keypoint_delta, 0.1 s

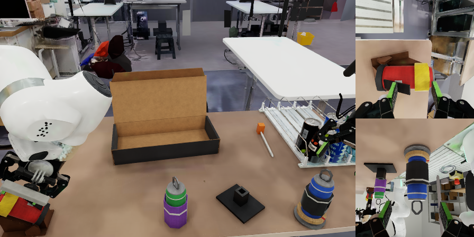R 390 416 470, -62 62 -48, 61 -1 -79, 84. L -364 452 409, -63 78 -8, -77 -63 -9, 60. Camera 564, 0 52 86, 100 0 0

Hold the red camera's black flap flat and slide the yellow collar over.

R500500500503500497497500504 L494504499497497500504503501
